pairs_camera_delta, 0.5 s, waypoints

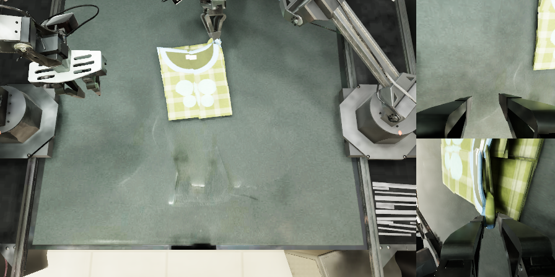R 18 -277 927, 3 90 43, -23 -41 88, 12. L -265 -104 747, 17 25 95, 98 -15 -14, 30. Camera 862, 0 -28 -96

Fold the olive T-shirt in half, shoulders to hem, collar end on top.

R: position x=+0 y=-2 z=-3 rotation rx=-0.2 ry=-0.7 rz=+0.1 grip=-12 | L: position x=+0 y=+0 z=+0 grip=+1
